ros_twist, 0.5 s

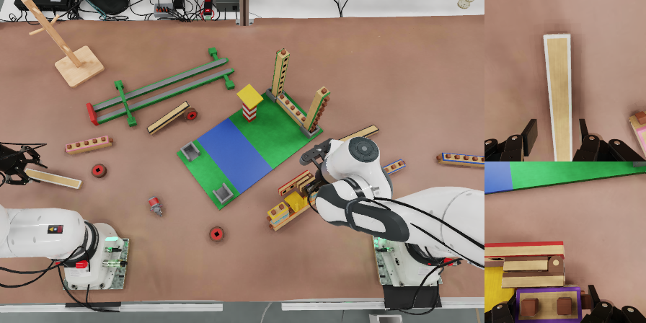R 185 -231 68, 5 5 -100, 54 -84 -2, 75. L 242 745 63, -6 -25 -97, 97 -24 0, 51. Camera -87 15 1036, 35 1 -94, -1 -100 -1

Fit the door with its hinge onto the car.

right_twist: {linear: {x: -0.001, y: 0.002, z: 0.002}, angular: {x: 0.00, y: 0.00, z: 0.01}}
right_gripper: {position: 0.088}
left_twist: {linear: {x: 0.000, y: 0.000, z: 0.000}, angular: {x: 0.00, y: 0.00, z: 0.00}}
left_gripper: {position: 0.051}
